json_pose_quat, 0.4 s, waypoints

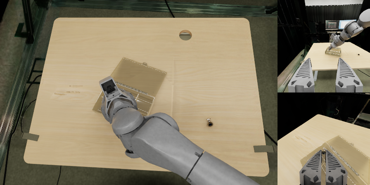R 669 186 38, 55 33 -77, 52 -86 0, 16. L 337 256 182, 93 -2 -36, -2 -100 -1, 119. Camera 392 23 783, 35 9 -93, 6 -100 -7
{"right": {"position": [0.669, 0.186, 0.038], "rotation": [0.091, -0.905, -0.253, -0.329], "gripper": 0.016}, "left": {"position": [0.337, 0.256, 0.182], "rotation": [0.003, 0.825, -0.010, 0.566], "gripper": 0.119}}

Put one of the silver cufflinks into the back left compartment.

{"right": {"position": [0.670, 0.186, 0.035], "gripper": 0.031}}
